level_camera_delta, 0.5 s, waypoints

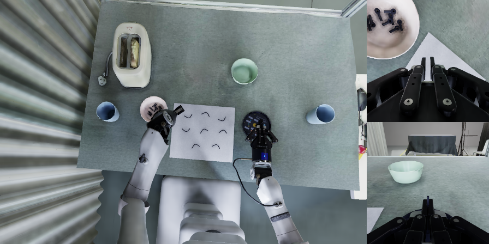R 318 988 149, 8 17 98, 100 0 -8, 4. L -39 971 182, 21 92 33, 80 -36 48, 10. Camera 1049, 0 99 15, 100 0 0

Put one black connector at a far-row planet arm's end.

R500500500500500500496 L447492510493559531499
